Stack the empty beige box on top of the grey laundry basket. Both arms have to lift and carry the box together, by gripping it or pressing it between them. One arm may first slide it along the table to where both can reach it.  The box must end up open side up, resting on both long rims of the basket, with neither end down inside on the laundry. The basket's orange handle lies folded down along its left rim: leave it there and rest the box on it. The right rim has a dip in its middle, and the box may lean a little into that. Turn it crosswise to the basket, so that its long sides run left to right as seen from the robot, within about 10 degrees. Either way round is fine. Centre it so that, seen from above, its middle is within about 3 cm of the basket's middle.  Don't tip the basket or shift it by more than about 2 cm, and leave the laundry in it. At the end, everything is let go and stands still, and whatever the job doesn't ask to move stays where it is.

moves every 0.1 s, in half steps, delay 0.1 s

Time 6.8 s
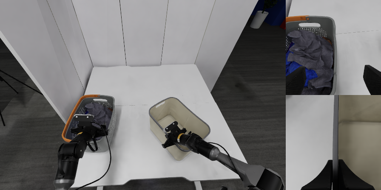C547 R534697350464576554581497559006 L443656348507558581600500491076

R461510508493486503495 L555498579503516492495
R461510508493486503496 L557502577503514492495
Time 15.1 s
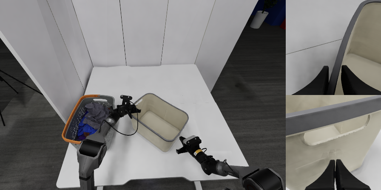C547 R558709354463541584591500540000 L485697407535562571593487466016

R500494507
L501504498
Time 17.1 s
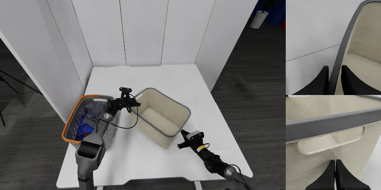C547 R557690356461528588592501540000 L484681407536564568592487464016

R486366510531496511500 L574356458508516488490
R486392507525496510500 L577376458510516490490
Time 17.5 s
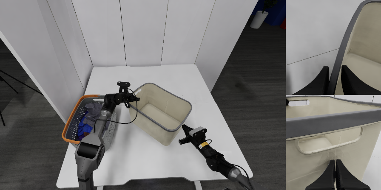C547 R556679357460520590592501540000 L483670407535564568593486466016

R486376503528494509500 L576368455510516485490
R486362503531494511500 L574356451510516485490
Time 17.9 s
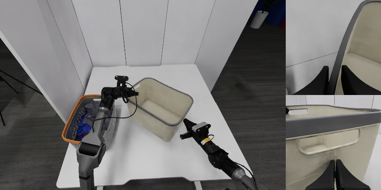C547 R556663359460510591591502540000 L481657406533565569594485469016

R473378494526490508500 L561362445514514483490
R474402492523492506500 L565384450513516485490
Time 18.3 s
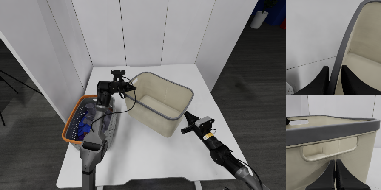C547 R554649360458500591591502542000 L477646405531564571595485472016

R439442512512484501500 L518414449510506482490
R427460523506482499500 L503414453511504483490
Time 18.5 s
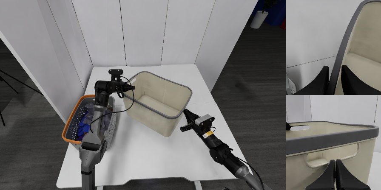C547 R551644361456496590590502544000 L474646404529565571596485475016

R426472524502484497500 L499416456513504485490
R422482519502482497500 L497420454513504485490
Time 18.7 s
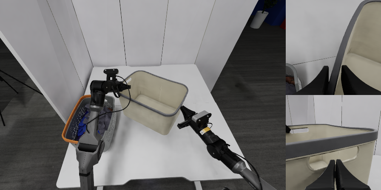C547 R548642363454495589589502546000 L469645404527565571596484478016

R419488516501482496500 L495422451513504485490
R415490515501482496500 L492422451515504486490
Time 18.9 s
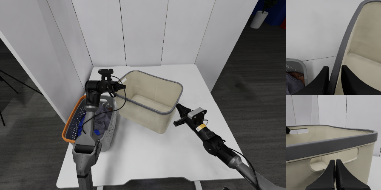C547 R541641366450496587587502550000 L460645402523567571597484484016

R437492508502486497500 L518416459520508485490
R437494503502486497500 L520412460525508485490
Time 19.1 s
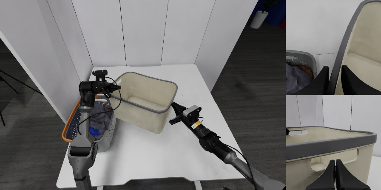C547 R535640368447497585585502553000 L453645400519569570598484489016

R432496505501486496500 L515410460526506486490
R421496507501484496500 L501406460528504487490
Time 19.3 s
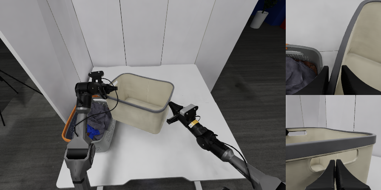C547 R532640368445497583583502555000 L448646398517570569598483493016

R433498503501486496500 L517404468529508489490
R431500502501486496500 L517406468529508489490
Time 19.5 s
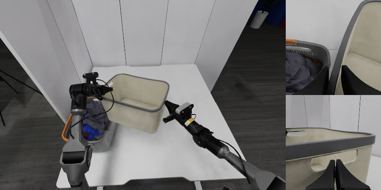C547 R526640370442497582581502558000 L442646395514570570599483497016

R426500503501486496500 L510408468529506489490
R416502503501484496500 L497408464531504490490
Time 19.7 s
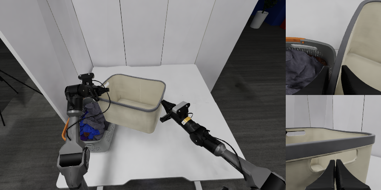C547 R522640371440497580580502560000 L437646393512570570599483501016

R430504501501486496500 L515408471531506490490
R428506500501488496500 L515408474532506492490
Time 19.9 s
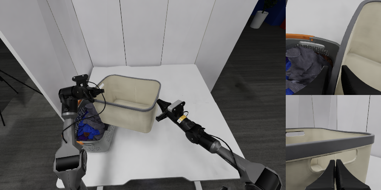C547 R517640372438497578578502563000 L430646391509570571598483505016

R421506502501486496500 L508408474530504491490
R410506502502484497500 L496408471530502491490
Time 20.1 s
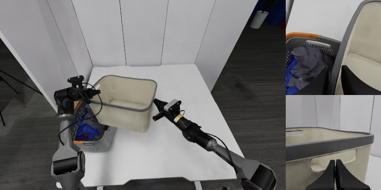C547 R512640373436497577577502564000 L425646389506570571598483508016

R426506498501486496500 L513410477530506491490
R423508496502488497500 L515410478531506494490
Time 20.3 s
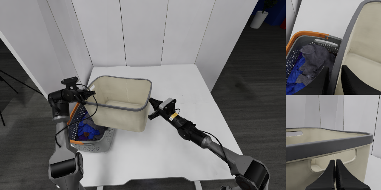C547 R506640374434497575575502567000 L418646386503570571598483512016

R416508499502488497500 L507410478531504494490
R406508499502486497500 L497412476531502494490
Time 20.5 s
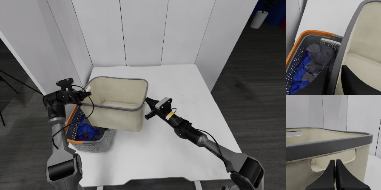C547 R503640374432497574574502568000 L415646385501570572598483514016

R421508495502488497500 L514412483531506494490
R420510494502486497500 L515412486531506494490
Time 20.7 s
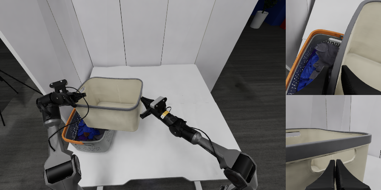C547 R495640376430496572571502570000 L407646381497570572597483520016

R412512494502486497500 L507414486529504496490
R400514495504486498500 L497414483529502496490
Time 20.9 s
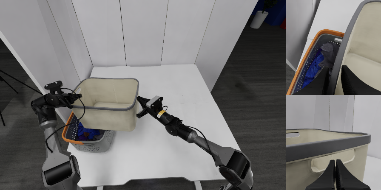C547 R492640377429495570570502571000 L403646380496569572596483522016

R417516490502488497500 L516414491528506497490
R415516486501488498500 L516416494528508497490
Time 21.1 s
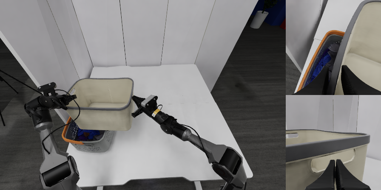C547 R483641378427494568568501573000 L395646377492569572595484527016

R408514486503486499500 L511420495528508497490
R405516484503486499500 L507422497527508496490
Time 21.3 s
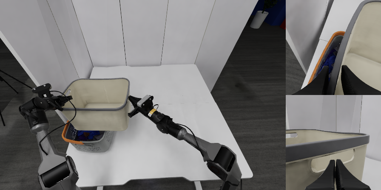C547 R478641379426492567567501574000 L390646375489569572594484530016

R400522480503486499500 L502426504527510496490
R396526478503486499500 L500428510524510497490
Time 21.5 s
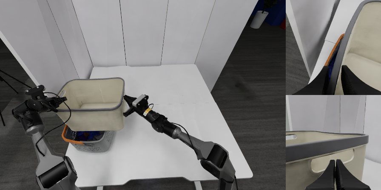C547 R472641379424490565565502576000 L383645373487568572593484532016

R404530474503486499500 L506434516524514497490
R411536471502486497500 L513440521521516497490
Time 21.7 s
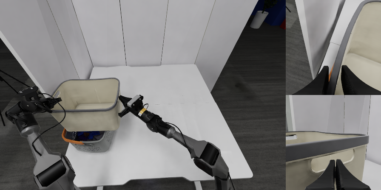C547 R465642380423488563563502578000 L377646372485567572593485534016

R430546472500488493500 L533448527519516496490
R446554476497490491500 L549454531519516496490
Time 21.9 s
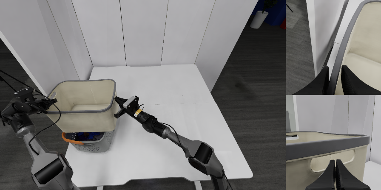C547 R461644379422487561562502579000 L372647371484568572593485534016

R463564480495494487500 L562464530518512498490
R471576483491494484500 L565476532516510498490
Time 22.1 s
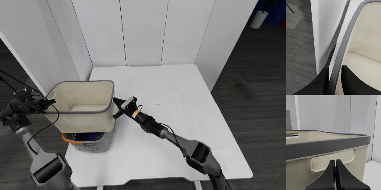C547 R458646380421487561561501579000 L370648372484567572593486534016

R473566482493494486500 L569474530515512496490
R478570483491496484500 L564478527512510496490
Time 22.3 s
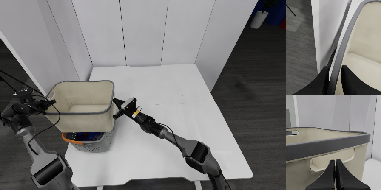C547 R458649381421489561561502579000 L370648372482565574593488534016

R481572485492496483500 L560482521511510495490
R483572486492496483500 L557486519508510496490
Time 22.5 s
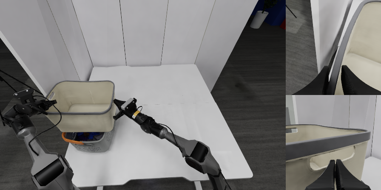C547 R458651381421490561561502579000 L370648372481564574593489534016

R486560488494496484500 L548484518508508496490
R488546489495496487500 L542484516507508497490
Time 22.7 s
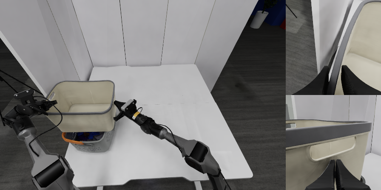C547 R458655381421494562562502579000 L370649372480564574593488535016

R491536492496498488500 L536484515507506497490
R494534494497498491500 L532484514507504497490
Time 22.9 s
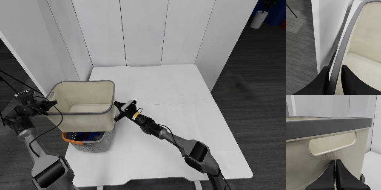C547 R458656382421495562562502579000 L370649371480564574593488536016

R495534497497498491500 L525484512507504497490
R497532501497500491500 L522486510506502499490
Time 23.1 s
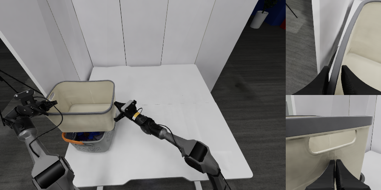C547 R458657382421496562562501579000 L370649371480564574593488536016

R498524499498500492500 L520486509506502499490
R499520497497500493500 L522486510506504499490
